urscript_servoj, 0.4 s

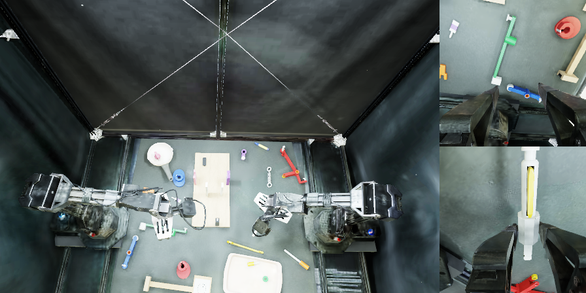R joints -11 -8 45 -3 52 -62, 61 -221 60, 5 -2 -100, 58 82 1, 22. L joints -4 -12 18 -4 84 -16, -29 188 210, -7 0 -100, -97 -22 7, 47. Camera -218 11 1249, 43 -1 -90, 2 -100 2
servoj([-0.1877, -0.1336, 0.7826, -0.0610, 0.9149, -1.0890]) # right
rq_move(163) # right
servoj([-0.0612, -0.2062, 0.3138, -0.0680, 1.4579, -0.2842]) # left
rq_move(56) # left

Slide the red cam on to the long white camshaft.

rq_move(255) # right
servoj([-0.1821, 0.3234, -0.0302, -0.1956, 1.5778, -0.4211]) # left
rq_move(37) # left
